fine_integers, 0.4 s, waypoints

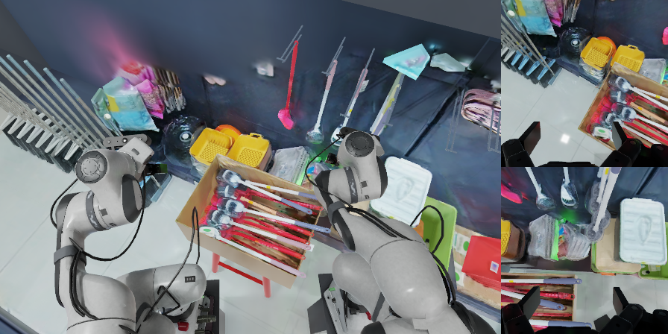R 379 -306 1044, 33 -21 -92, -45 -89 4, 88. L 350 364 1145, 48 -1 -88, 3 -100 3, 88. Camera -154 39 1988, 51 0 -86, -5 -100 -2
37920,-30593,104433,28802,-6760,5695,8831,34994,36434,114478,30235,575,7677,8812

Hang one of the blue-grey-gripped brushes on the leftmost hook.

40369,-27275,98699,27566,-10460,4601,8831,34995,36434,114479,30235,575,7677,8813
